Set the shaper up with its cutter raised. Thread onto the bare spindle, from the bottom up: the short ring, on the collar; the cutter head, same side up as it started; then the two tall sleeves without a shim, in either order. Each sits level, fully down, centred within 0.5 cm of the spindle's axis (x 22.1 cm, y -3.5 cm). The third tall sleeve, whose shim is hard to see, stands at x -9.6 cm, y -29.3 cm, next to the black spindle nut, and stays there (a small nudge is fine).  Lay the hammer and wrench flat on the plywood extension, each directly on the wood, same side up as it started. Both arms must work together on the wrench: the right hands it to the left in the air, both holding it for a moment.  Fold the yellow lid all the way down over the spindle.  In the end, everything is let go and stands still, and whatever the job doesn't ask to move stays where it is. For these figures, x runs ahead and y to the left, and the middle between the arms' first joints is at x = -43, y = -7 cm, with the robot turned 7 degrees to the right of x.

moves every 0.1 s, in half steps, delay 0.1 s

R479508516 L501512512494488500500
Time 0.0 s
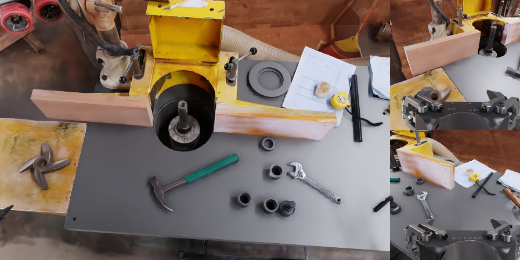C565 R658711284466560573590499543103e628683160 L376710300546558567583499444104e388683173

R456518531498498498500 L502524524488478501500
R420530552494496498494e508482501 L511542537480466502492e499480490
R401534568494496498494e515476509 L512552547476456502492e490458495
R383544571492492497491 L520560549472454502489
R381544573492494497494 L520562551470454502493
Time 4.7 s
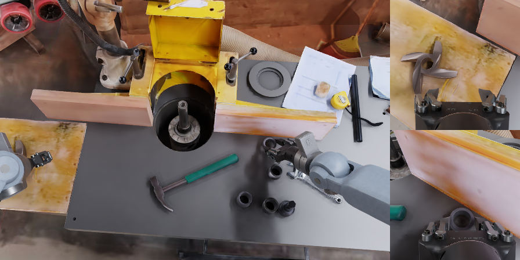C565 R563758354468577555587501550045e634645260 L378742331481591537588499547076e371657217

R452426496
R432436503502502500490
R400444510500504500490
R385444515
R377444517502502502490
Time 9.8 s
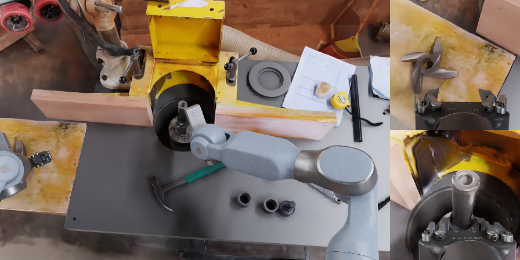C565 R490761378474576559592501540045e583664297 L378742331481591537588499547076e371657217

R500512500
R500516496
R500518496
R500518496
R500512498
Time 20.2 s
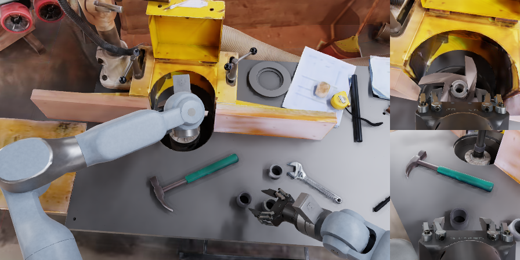C565 R546745303450577540564501577065e649651222 L491738377496586550600499510064e418655296

L502550496
L502552496
L502552496
L502548496
L502532496
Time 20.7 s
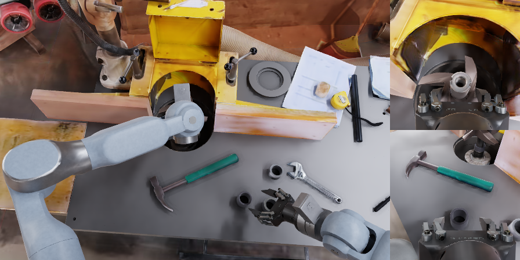C565 R546745303450577540564501577065e649651222 L491748377496587550600499510064e419659297

L502528496
L502528498
L502530494
L502524496
L502516496
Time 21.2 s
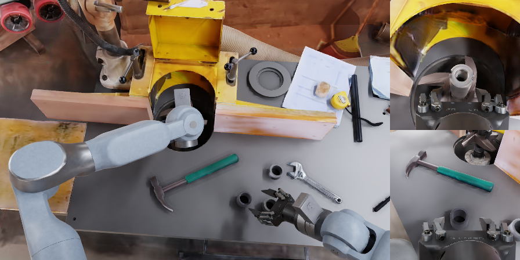C565 R546745303450577540564501577065e649651222 L491753377496587550600499510064e419661297

L502516496
L502518496e506492504
L502520496e508492503
L502516496
L502512498
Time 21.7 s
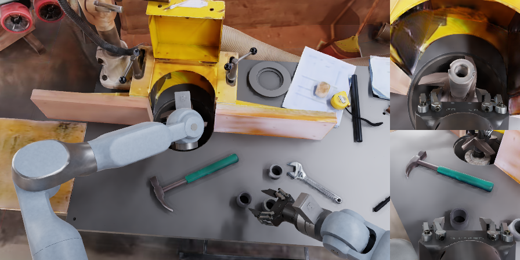C565 R546745303450577540564501577065e649651222 L491757377496587550600499510064e420661298

L502510498
L502508496
L502506496
L502506496
L502506496
L502506496
L502504498
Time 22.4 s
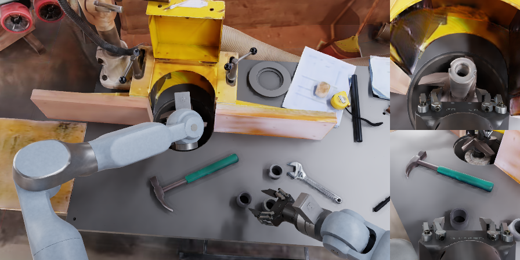C565 R546745303450577540564501577065e649651222 L491758377496587550600499510064e421662298

hold
hold
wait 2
R486520507 L500500498500500500514
R475540516 L500500498500500500512
R473556512 L503476484500500500511
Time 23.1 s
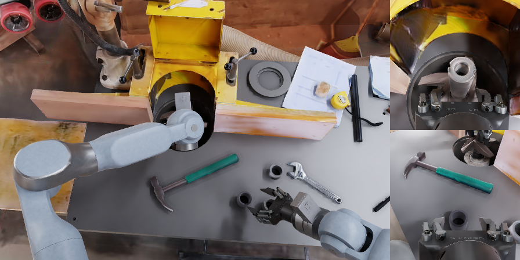C565 R544747305450576541564500577065e648651226 L491757377496586550600499510068e420661297

R477560512 L501456466
R484554507 L504434448500508498500
R492546505 L503428434502514498500
R496540502 L496452418504530496495
R494538502 L497474412508542493495
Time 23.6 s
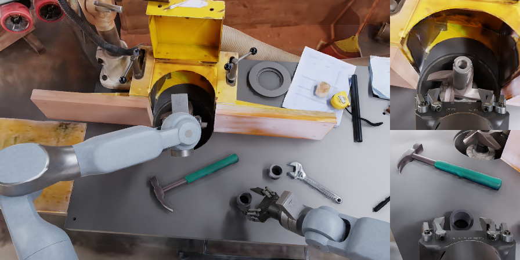C565 R539759308450577541564501577065e644651242 L491743368501585552600498503075e411655292

R496524500 L483502403510550493491
R500510500 L488512399512556493494
L480520397510556493491
L482518399510558493493
L479518403510556493490
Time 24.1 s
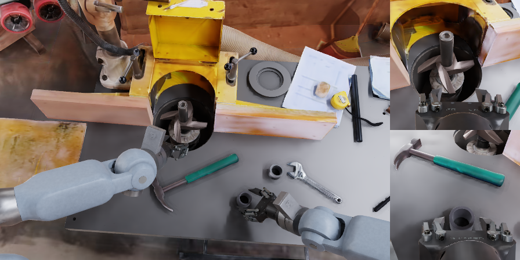C565 R539762308450577540564501577065e643653245 L487741347532577555590494456063e387655269

L479520405510556493493
L477520407509554491491
L473518412509552491494
L476516426508544493492
L476516442508536495495
